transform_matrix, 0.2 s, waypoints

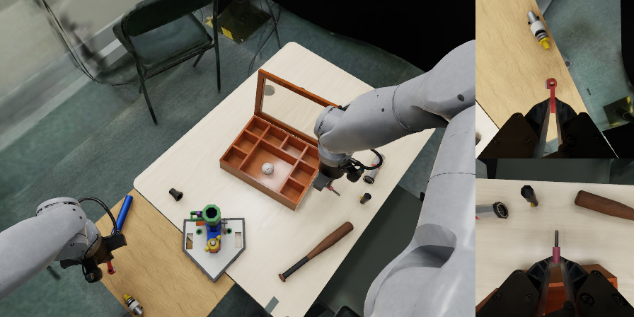R 295 -416 62, -13 -4 -99, -37 93 1, 11. L 398 185 62, -1 1 -100, 12 99 1, 6. Camera 91 -19 902, 41 -23 -88, -48 -88 0
right matrix: -0.918 -0.375 -0.126 0.295 -0.373 0.927 -0.042 -0.416 0.133 0.008 -0.991 0.062; gripper: 0.011
left matrix: -0.993 0.118 -0.011 0.398 0.118 0.993 0.007 0.185 0.012 0.006 -1.000 0.062; gripper: 0.006

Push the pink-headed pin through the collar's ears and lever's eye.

right matrix: -0.938 -0.317 -0.138 0.304 -0.316 0.948 -0.032 -0.410 0.141 0.014 -0.990 0.074; gripper: 0.000
left matrix: -0.995 0.093 0.017 0.397 0.092 0.995 -0.049 0.178 -0.022 -0.048 -0.999 0.064; gripper: 0.000
